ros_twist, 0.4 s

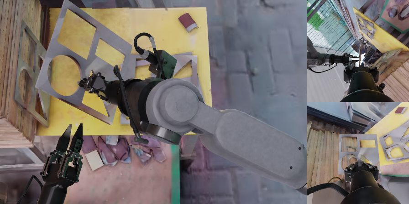R 491 108 238, 43 63 -65, -17 -65 -74, 14. L 391 124 235, 96 -28 0, 20 67 -71, 40. Camera 134 -30 1069, 35 -2 -94, -4 -100 0

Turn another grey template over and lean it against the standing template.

right_twist: {linear: {x: 0.029, y: 0.073, z: -0.081}, angular: {x: 0.46, y: -0.04, z: 0.22}}
right_gripper: {position: 0.000}
left_twist: {linear: {x: -0.041, y: 0.008, z: 0.001}, angular: {x: 0.00, y: 0.00, z: 0.00}}
left_gripper: {position: 0.040}
